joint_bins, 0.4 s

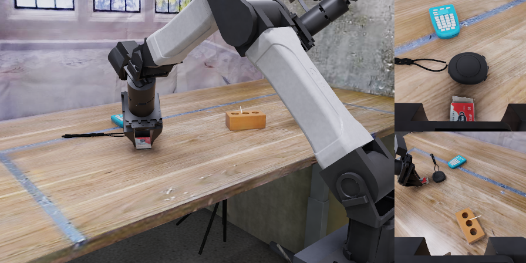R joints 11 100 85 -27 -23 -12, 444 -103 178, 60 52 -61, 59 -80 -10, 24. L joints 5 135 104 -20 23 25, 568 247 13, 61 -34 -71, -48 -88 1, 34. Camera -214 717 321, 74 -60 -30, -63 -78 0

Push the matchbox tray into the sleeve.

138 151 141 140 109 118 31 128 121 131 118 126 128 98
